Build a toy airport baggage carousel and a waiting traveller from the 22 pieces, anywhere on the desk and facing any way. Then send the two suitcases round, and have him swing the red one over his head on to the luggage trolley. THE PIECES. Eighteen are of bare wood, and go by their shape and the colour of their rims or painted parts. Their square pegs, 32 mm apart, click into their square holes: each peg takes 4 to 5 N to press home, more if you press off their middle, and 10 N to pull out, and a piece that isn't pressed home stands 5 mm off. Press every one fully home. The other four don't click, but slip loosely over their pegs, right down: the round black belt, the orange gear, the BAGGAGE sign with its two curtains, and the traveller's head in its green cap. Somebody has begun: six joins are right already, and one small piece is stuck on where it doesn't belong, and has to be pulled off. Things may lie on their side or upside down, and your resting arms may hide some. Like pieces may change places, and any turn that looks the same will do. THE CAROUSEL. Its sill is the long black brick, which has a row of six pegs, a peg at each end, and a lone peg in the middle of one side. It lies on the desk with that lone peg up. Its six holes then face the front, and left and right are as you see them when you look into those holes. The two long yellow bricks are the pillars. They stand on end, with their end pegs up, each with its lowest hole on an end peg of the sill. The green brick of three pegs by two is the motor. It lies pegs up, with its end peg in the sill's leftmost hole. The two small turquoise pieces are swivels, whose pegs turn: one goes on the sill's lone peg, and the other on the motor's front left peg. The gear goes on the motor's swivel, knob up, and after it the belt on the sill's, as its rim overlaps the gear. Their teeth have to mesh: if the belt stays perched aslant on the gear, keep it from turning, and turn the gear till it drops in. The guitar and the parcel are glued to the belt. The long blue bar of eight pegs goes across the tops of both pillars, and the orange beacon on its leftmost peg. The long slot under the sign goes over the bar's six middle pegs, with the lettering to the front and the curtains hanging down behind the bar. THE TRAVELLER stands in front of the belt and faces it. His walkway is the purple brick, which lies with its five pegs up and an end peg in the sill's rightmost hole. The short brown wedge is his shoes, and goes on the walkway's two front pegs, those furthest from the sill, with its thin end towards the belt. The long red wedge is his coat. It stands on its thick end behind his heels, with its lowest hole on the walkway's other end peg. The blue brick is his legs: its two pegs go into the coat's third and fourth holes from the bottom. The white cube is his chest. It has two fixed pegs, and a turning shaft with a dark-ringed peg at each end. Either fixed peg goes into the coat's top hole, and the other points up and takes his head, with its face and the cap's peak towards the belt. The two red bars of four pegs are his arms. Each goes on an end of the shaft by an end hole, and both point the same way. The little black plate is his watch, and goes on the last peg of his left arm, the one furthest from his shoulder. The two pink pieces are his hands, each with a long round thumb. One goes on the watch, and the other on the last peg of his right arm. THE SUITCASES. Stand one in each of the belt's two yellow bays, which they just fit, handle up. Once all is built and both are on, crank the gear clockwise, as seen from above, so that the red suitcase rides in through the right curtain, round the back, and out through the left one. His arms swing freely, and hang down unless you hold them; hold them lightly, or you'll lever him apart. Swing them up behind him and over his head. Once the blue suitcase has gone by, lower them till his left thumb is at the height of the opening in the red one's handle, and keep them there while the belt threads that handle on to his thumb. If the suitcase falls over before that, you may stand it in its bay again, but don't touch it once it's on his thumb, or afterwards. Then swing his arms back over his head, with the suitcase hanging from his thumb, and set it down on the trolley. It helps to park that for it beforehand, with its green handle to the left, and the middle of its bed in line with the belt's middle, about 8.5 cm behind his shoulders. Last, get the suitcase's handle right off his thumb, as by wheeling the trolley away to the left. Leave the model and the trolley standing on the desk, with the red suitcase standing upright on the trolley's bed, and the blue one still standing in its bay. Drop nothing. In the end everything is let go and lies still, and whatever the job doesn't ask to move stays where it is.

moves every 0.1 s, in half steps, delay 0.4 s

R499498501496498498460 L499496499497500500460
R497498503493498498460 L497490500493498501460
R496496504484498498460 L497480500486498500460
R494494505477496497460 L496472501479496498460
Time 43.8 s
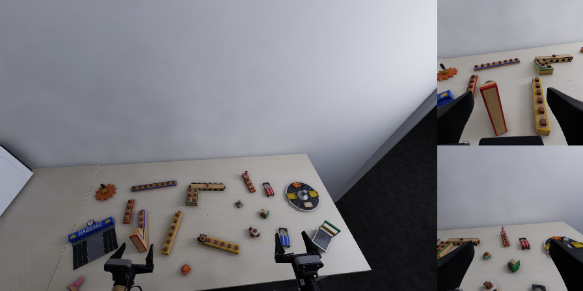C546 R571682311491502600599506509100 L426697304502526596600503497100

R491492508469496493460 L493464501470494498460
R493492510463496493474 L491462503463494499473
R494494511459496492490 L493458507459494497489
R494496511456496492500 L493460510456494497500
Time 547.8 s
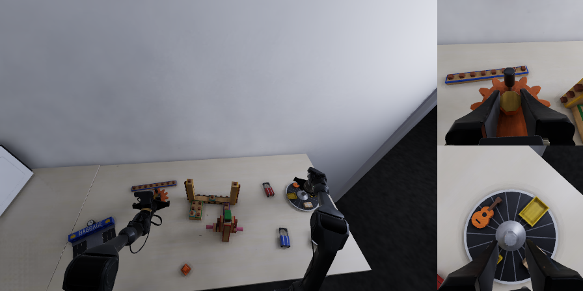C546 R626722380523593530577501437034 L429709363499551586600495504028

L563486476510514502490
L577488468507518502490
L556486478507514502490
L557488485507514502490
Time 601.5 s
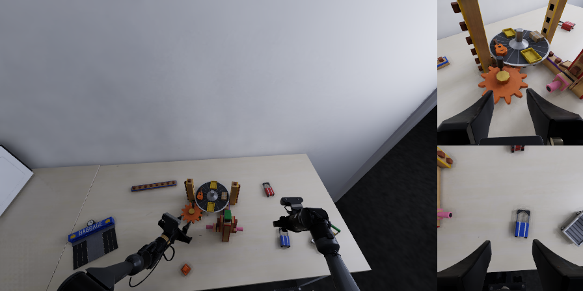C546 R578697321500597523600500501054 L466713335542551576588498453044

R524596491472510502500
R518592499474508502500
R514582503477504502500
R511558498482504501500
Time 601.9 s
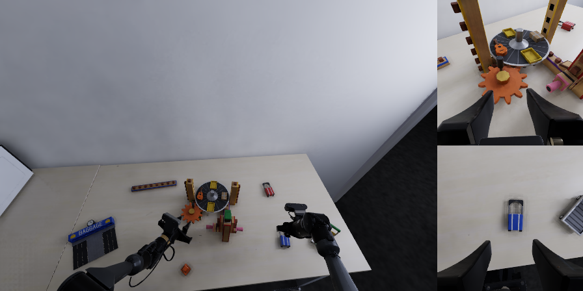C546 R582706318501599517600500493054 L466713335542551576588498453044

R510548493484502501500
R509546489484502501500
R507546487484502501500
R506542486487502501500
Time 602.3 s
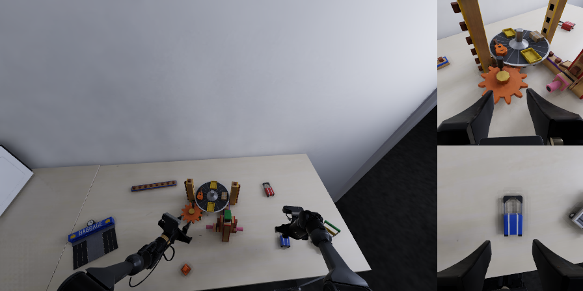C546 R584718320501600508600500491054 L466713335542551576588498453044

R508536485487502501500
R508532485489502500500
R508530485489502500500
R506530483490502501500
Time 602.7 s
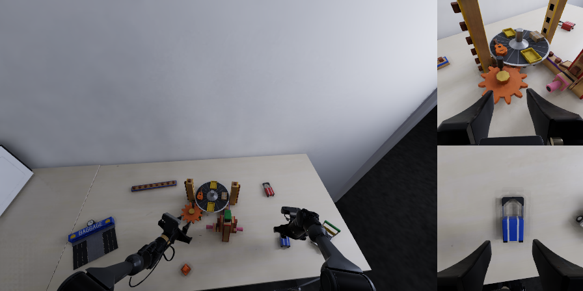C546 R584723320500600505600500491054 L466713335542551576588498453044

R506530483490502501500
R506524483490502501500
R505520485490502501500
R506516483490502501500
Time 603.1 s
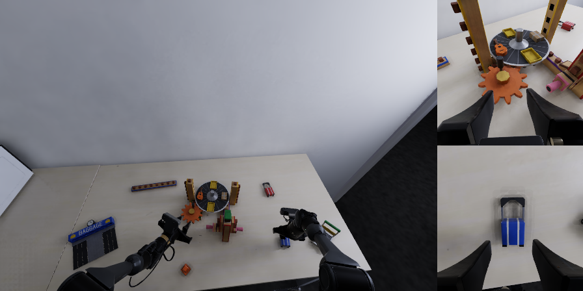C546 R584726321500600504600500491054 L466713335542551576588498453044

R505514482490502501500
R505514482490502501500
R505512482490502501500
R505512485490502501500
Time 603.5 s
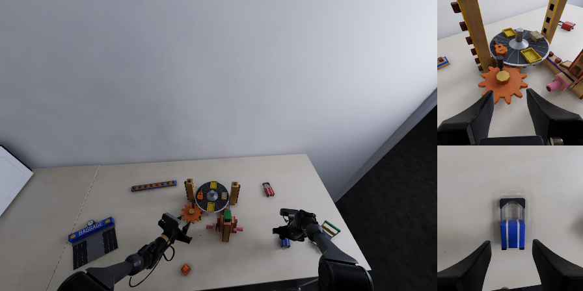C546 R584728321500600504600500491054 L466713335542551576588498453044

R503512483490502501500
R503512483490502501500
R505512485490502501500
R505512485490502501500
R503512483490502501500
R503512483490502501500
R503512483490502501500
R503512483490502501500
R505512485490502501500
R505510485492502500500
R503506486492500500500
R502506487494500500500
R503504489494500500500
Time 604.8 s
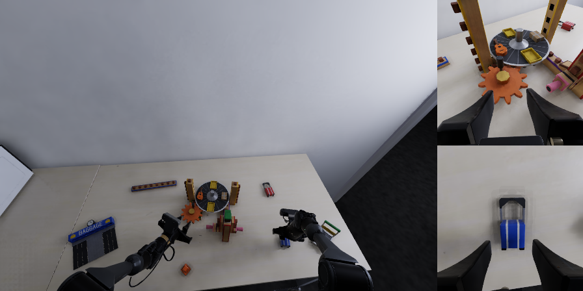C546 R584728320500600503600500490054 L466713335542551576588498453044

R502504490
R502504490
R502504490
R502504490
R502504490
R502504490
R503526489
R505546490494500500500
R503556492
R504552502
R504538504
R504526504
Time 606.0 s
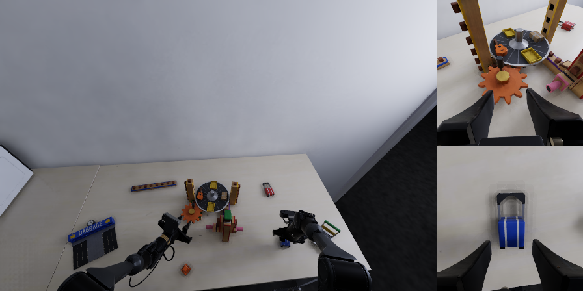C546 R585732318500600499600500490054 L466713335542551576588498453044

R503514506
R503506506
R501502504
R501502504
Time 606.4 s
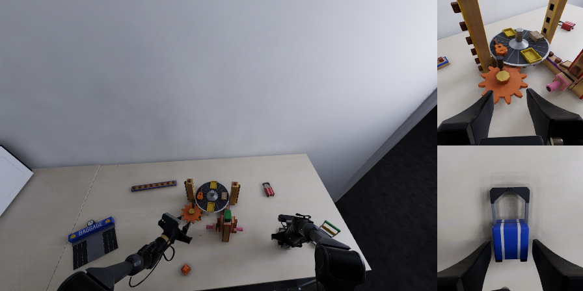C546 R585739317500600498600500490054 L466713335542551576588498453044

R501502504
R501500504
R503500503500498500473
R503500503500498500473
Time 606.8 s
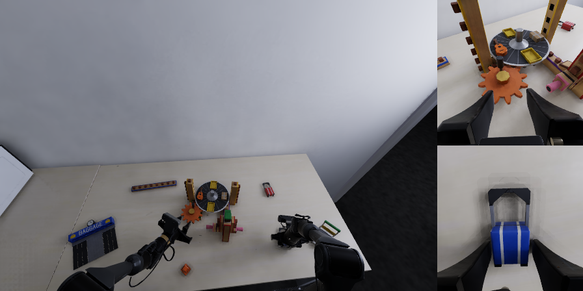C546 R585740317500600498600500490054 L466713335542551576588498453044

R503500503500500500485
R501500504501500499488
R501500504501500499488
R501500504500500500488
R501486504
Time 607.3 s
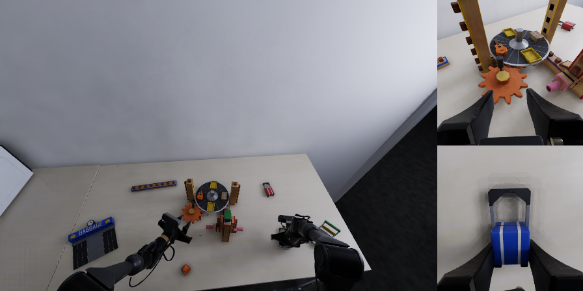C546 R585740317500600498599500490040 L466713335542551576588498453044

R500474503
R500456517509496497490
R498442530514494495490
R491442555526488492490
R487444573534484490490
R478446584540480490490
R473444591546480490490
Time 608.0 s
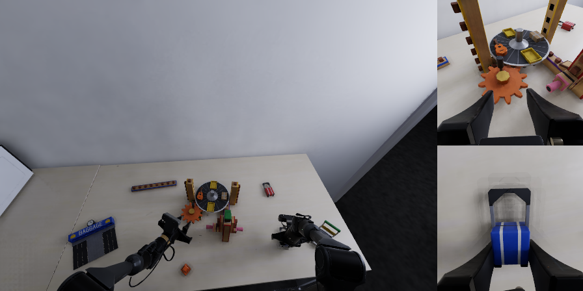C546 R585736318501600500600499491040 L466713335542551576588498453044

R478456573537486493490
R477452571538486494490
R469446576540484496490
R474450566534486495490
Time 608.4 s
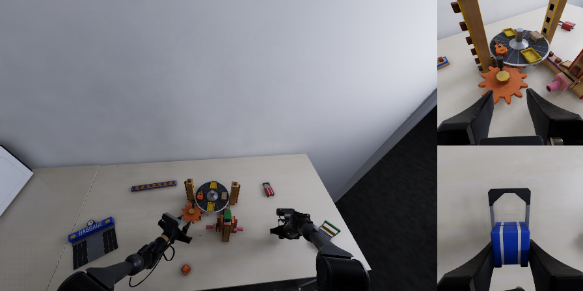C546 R582730327505599516600495500040 L466713335542551576588498453044

R468442568538486497490
R461436570540484498490
R464442561535486500490
R454438562537484501490
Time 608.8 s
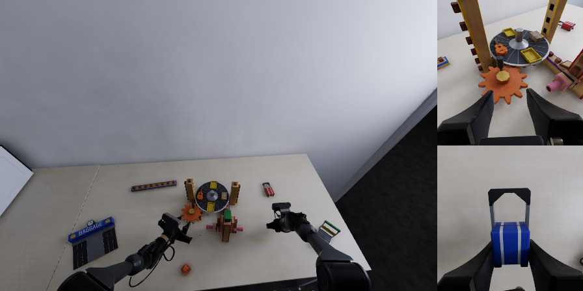C546 R579725336506595531599491506040 L466713335542551576588498453044

R446432562541482503490
R452436557537484504490
R445432555538482505490
R435430550538478508490
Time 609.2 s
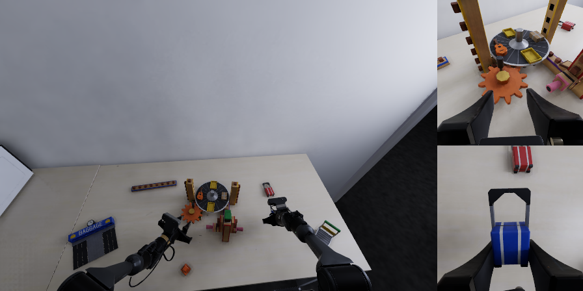C546 R574720343505589545599489512040 L466713335542551576588498453044

R441436545535480508490
R434432540537480510490
R425430537537478510490
R431436532532480511490
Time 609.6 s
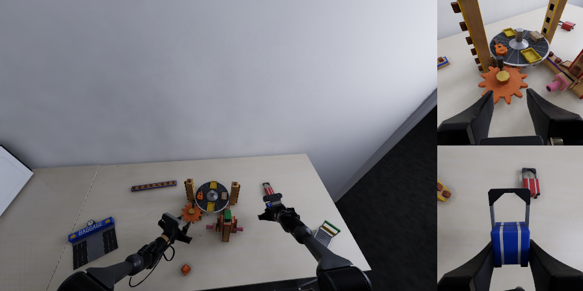C546 R567714350499582558597488519040 L466713335542551576588498453044

R427434528534478512490
R421430525535476514490
R430434519531478512490
R425434513532476514490
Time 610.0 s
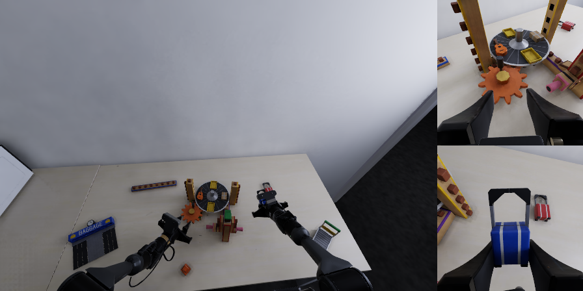C546 R557708354489573568595488528040 L466713335542551576588498453044

R421432509534474515490
R429438506531476512490
R424436501531476515490
R418434495531474518490
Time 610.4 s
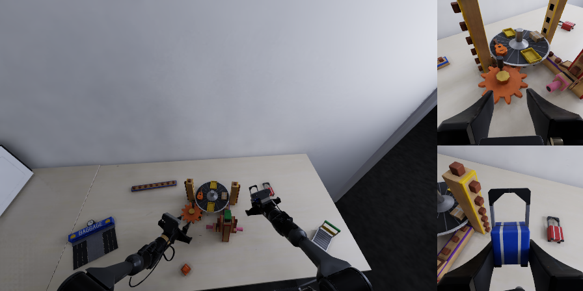C546 R547702357478563574593490536040 L466713335542551576588498453044

R428440494526478516490
R425440488526476519490
R420442479525474521490
R428446480523476519490
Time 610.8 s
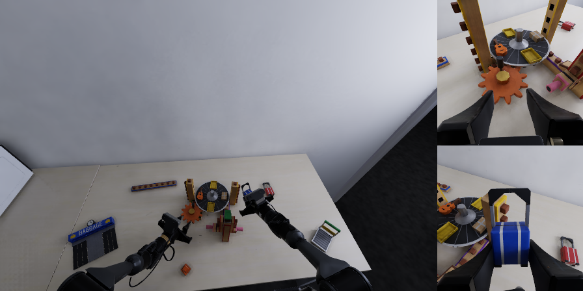C546 R536696357465552578588490547040 L466713335542551576588498453044

R426448471521472519490 L509494497500502500477
R423448465519470520490 L516488496499504499477
R430454467516472520490 L519488496497506500488
R429452460518472522490 L526474495496506498500
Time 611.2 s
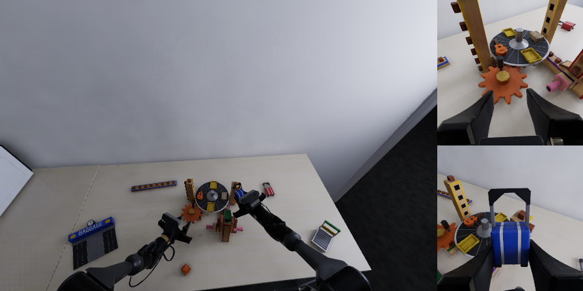C546 R525691355451541577582492556040 L466713335542551576588498453044

R426452454516470523490 L536464491494510500500
R436456459514474520490 L536464491496510501500
R435454451515472522490 L537452484494510503500
R434454444515470522490 L539440477493510504500
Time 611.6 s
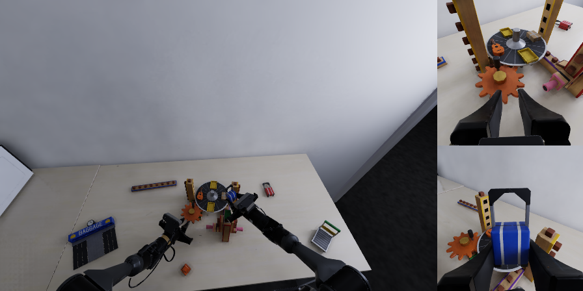C546 R515686350438531572574494567040 L468712334543552574587497451022

R443458449514472520490 L535444478494508503500
R449458449512474522490 L526440472494508505500
R452460446511474520490 L522434468494506505500
R455460449508476520490 L519432468494504505500
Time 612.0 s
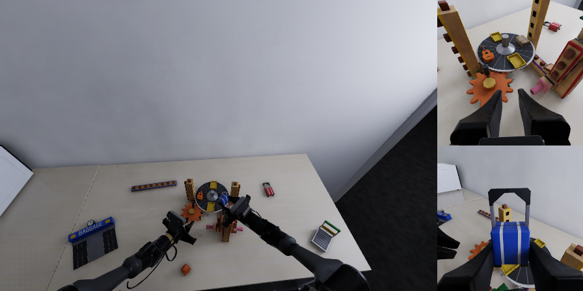C546 R505682343426521564565497576040 L475705331547555570584497446022

R460462452509478519490 L514428468496500504500
R466466455508480517490 L507424469497498506500
R472468458507482516490 L502424470497496506500
R477470467505484514490 L499418473497494506500
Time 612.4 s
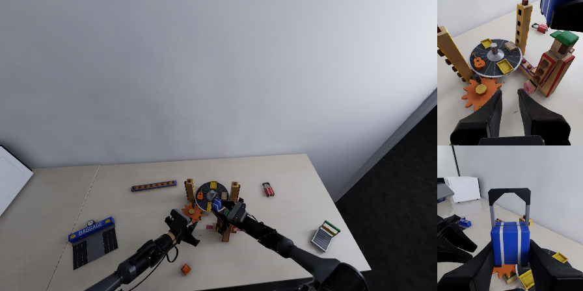C546 R498678335417512554555499584040 L479694326549558566581497442022

R481472471507486513490 L496416476498492504500
R482474473505488511490 L496414479500490506500
R486476480504490510490 L505414482500488503500
R490480487504494507490 L512412486500486503500
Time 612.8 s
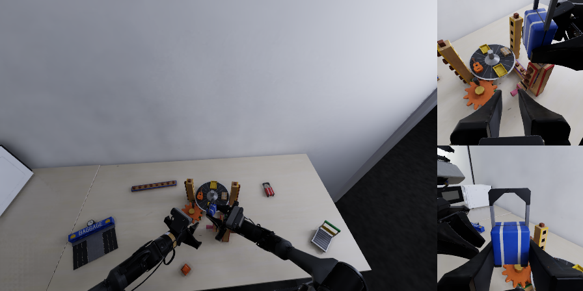C546 R494676329412506547547500588040 L481682321546560565582499442022

R493482490504496507490 L517416489499484501500
R493482493504496507490 L523426492499484501500
R495482494504496507490 L524440496497484500500
R495480494504498507490 L523450498500486500500
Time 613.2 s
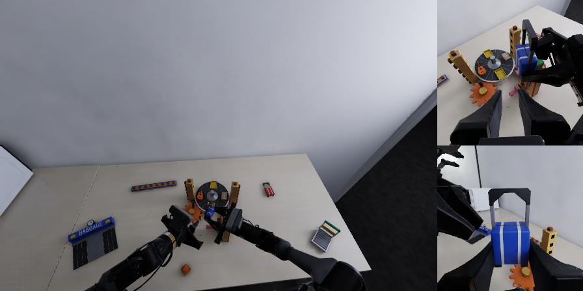C546 R492675327410504543543500590040 L482668317542561567584500446022

R496480493504498507490 L517462500500488500500
R496480493504498507490 L517470503500490500500
R496480496504498507490 L517476506500490500500
R496478496504498507490 L517480509500490500500
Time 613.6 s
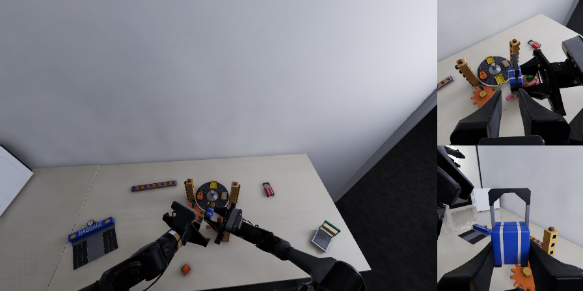C546 R492675327410504543543501590040 L487656315538561569588499452022

R496478496504498507490 L514482509501490499500
R496478496504498507490 L510488507501494499500
R496478496504498507490 L507496510
R496478496504498507490 L504504513
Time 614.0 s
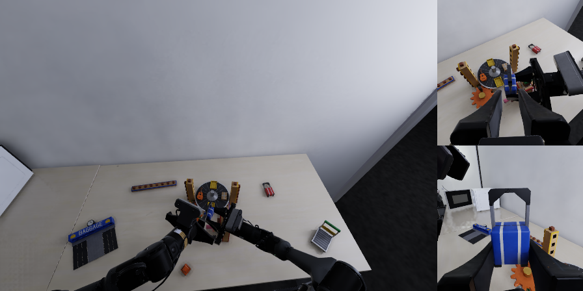C546 R492675326410504543543501590040 L490652315536561571590498456022

R496480496504498507490 L505506517
R497482497 L507508519
R500486500 L507508516
R500490503 L505508511
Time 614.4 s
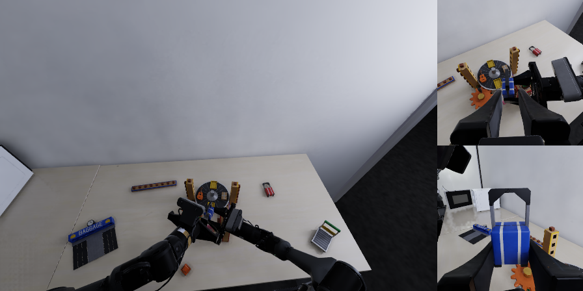C546 R492675326409503542542501591040 L491651316535561571591498458022

R500490503 L503506509
R499490501 L501506507
R499492501 L501506507
R500492503 L501506507
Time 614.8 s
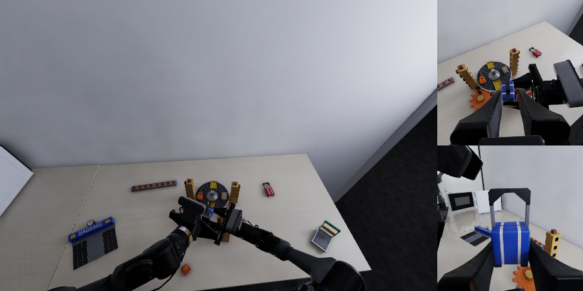C546 R491674326409502541541501591040 L492652317535560572591497458022

R500492503 L503506506
R500492503 L503506506
R500492503 L503504506
R500492503 L503504506
R499492501 L501506507
R499492501 L501504504
R500492503 L501504504
R500492503 L501504507
R500492503 L501504507
R500492503 L500504506
R500492503 L501504504
R500492503 L503504506
R500492503 L503504506
R500492503 L501504504
R499494501 L501504504
R500496500 L503504506
L501504504
L501504504
L503504506
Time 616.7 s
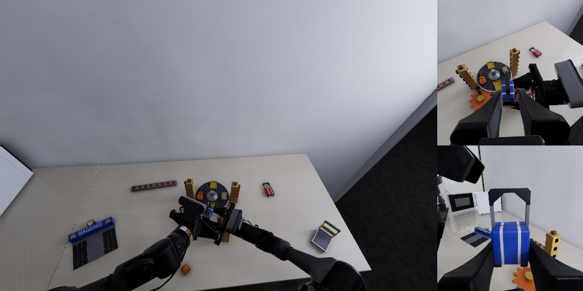C546 R491673326409501542542501591040 L492652318535560572591498458022

L507512519
L510520529500498503500
L513522534
L512520524
L511518520
L509516519498500504500
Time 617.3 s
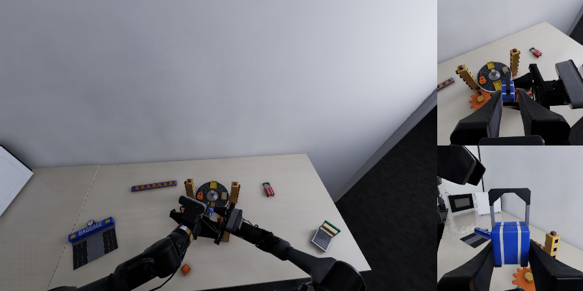C546 R491673326409500542542501591040 L492652319534560572591498459022

L509516521
L508516520
L508510517
L508508517
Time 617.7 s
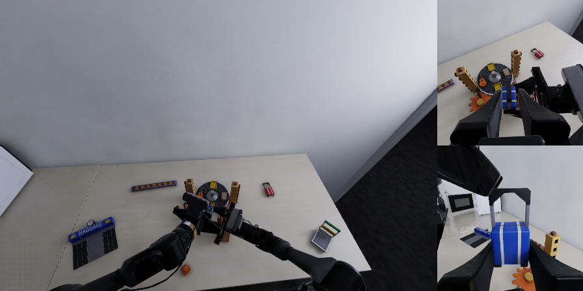C546 R491673326409500542542501591040 L493655323534560573591499459022

L508508517
L507508513
L507504510
L504504507
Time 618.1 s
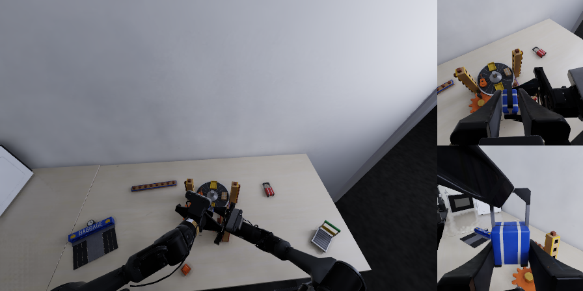C546 R491673326409500542542501591040 L494657325533561572591500459022

L503502506
L503502506
L503502506
L503502506500500500478
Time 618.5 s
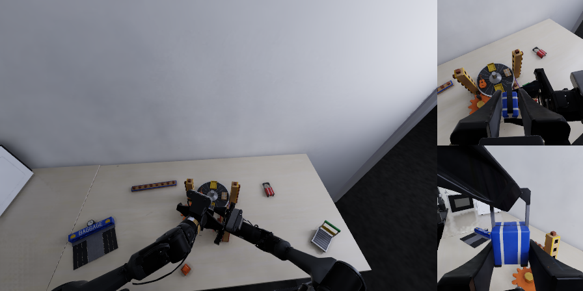C546 R491673326409500542542501591040 L495657326533561572591500459022

L503502506500500500478
L503502506500500500492
L504502504500500500494
L504502504500500500494
L503502506500500500494
L503502506
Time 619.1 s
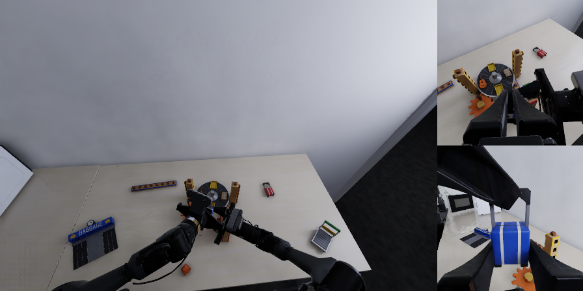C546 R491673326409500542542501591040 L495657326533561572591500459007

L504502504
L504502504
L503502506
L504502504
L504502504
L504502504
L504502504
L504502504
L503502503
L501502504
L503500503
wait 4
R499502499500500497490 L500498503
R499506499 L500496503501500499494
R499506499500500497531 L500496503
R499504499500500497531 L500496503
R500504500500500497522 L499494501
R500506503 L496492498
R501508504 L496490498
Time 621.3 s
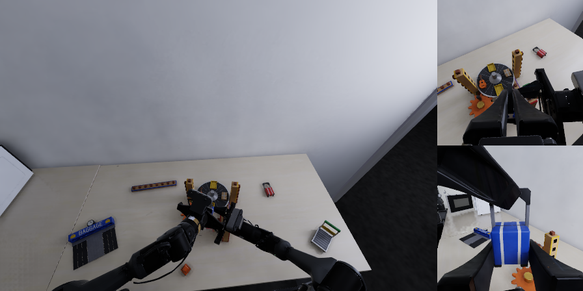C546 R492673326409500542542501591048 L495658327533561572591500459007

R501508504 L496490498
R501508504 L496490498
R513506499 L496490498
R526504492 L496490498
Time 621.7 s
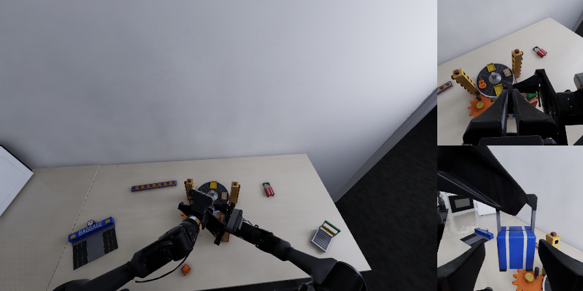C546 R491672326409500542542501591070 L496658327532561572591501458007

R551506490497504497500 L496490498
R568510488496508496500 L496490498
R569514518495520491474 L496492498
R564518547496530487474 L496492498
R549520552495528486486 L496492498
R553526562491534484500 L500494508501496499494
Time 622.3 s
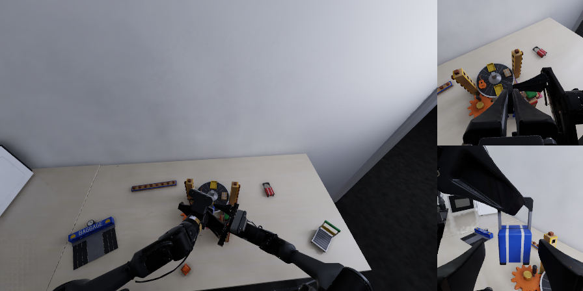C546 R498671324410500543543500590070 L496658327532561572591501458007

R557522570488538484500 L505496520501494499494
R549518561490534487500 L505498520
R556516562488536487500 L512508539501492499494
R563518564486538485500 L518514554503490500494
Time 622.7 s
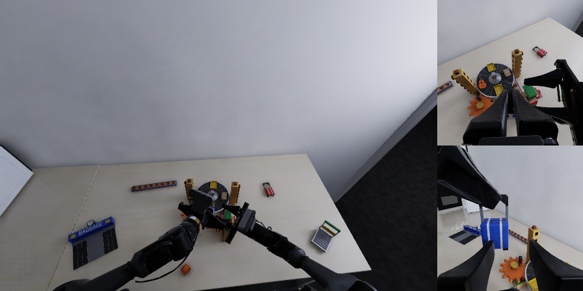C546 R505672329415505553553498585045 L496658327533561572591500459007

R555516553489532488500 L516510546503492500494
R555518547489530488500 L515514554503492500494
R558516544489532488500 L518518566501490499494
R559514546488532490500 L519520573501488499494
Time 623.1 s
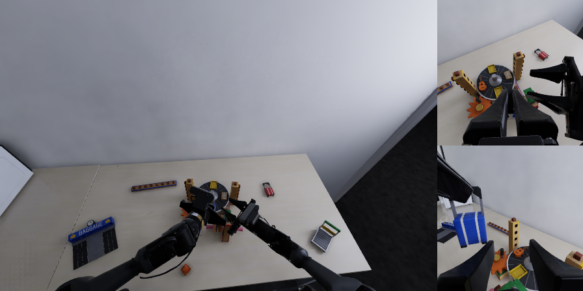C546 R513674338427513567567498574045 L497659332530561573593499463007

R562516543485532490500 L516526575503488500494
R564518539482532490500 L513530578503488500494
R564520533482532490500 L512530580503488500494
R561526527478528491500 L509534579503488500494
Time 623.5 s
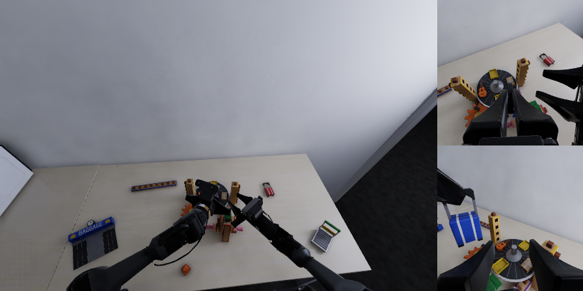C546 R520675344439519577578498563045 L500663342526561575595499468007

R557530523475526491500 L506536579501488499494
R552532517473524492500 L503536577503488497494
R548534513469522493500 L499538575503488497494
R546536511468522495500 L496540575503490500494
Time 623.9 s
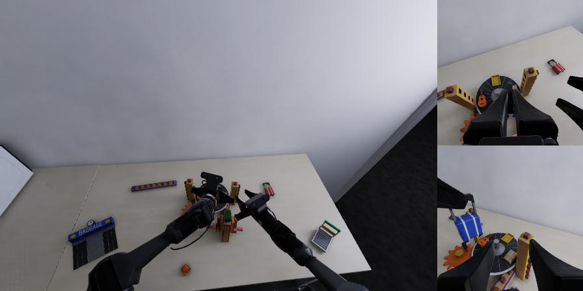C546 R529677350452528583587499550045 L503669355521561577597499474007

R544536511468520498500 L495540573503490500494
R542538510468520498500 L492544573503490500494
R541542508466520496500 L488546572501490499494
R538546508466520496500 L488544569501490499494
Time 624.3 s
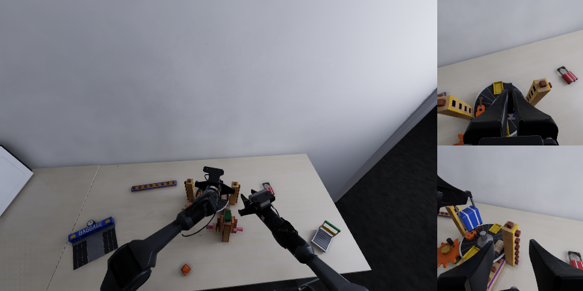C546 R536680352463541583592502540045 L503676367516560578598498481007

R537552507462520497500 L485548566501490499494
R535554505458520496500 L484550565501490499494
R528548504463516496500 L486540552503494500494
R517552500459512500500 L488540539503494500494
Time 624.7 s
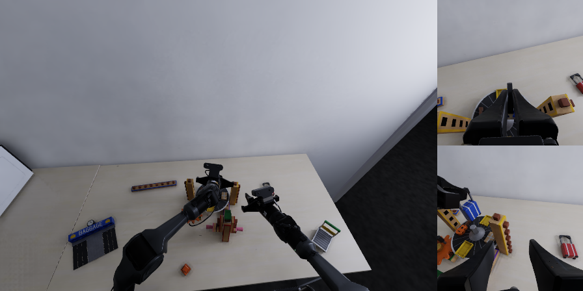C546 R541683353470552580595507530045 L501685379512561579599498486007

R509556497455510504500 L489540532
R496560498449506510500 L494536520
R486562497446502513500 L498534510
R479564501447500514500 L499522501
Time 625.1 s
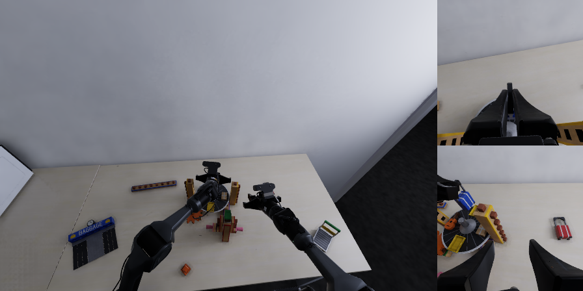C546 R544688354477566572597511521045 L499694388508561579600498491007

R474562502449498515500 L499514499
R473560503449498518500 L497506497
R472554502451496518500 L497504497
R480542497463496513500 L499504499
